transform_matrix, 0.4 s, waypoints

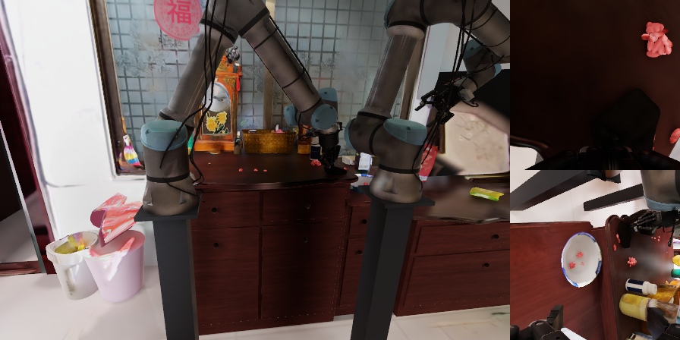R 322 -667 324, 15 73 -67, 15 65 74, 88. L 247 -240 132, 17 -23 -96, 57 -77 29, 9. Camera -715 199 445, 95 -13 -30, -13 -99 1
right matrix: -0.977 0.146 0.152 0.322 0.211 0.655 0.726 -0.667 0.006 0.741 -0.671 0.324; gripper: 0.088
left matrix: 0.806 0.567 0.170 0.247 0.592 -0.772 -0.231 -0.240 0.000 0.287 -0.958 0.132; gripper: 0.009

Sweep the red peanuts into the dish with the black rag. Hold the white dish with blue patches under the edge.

left matrix: 0.842 0.514 0.163 0.268 0.540 -0.803 -0.253 -0.272 0.001 0.301 -0.954 0.131; gripper: 0.000
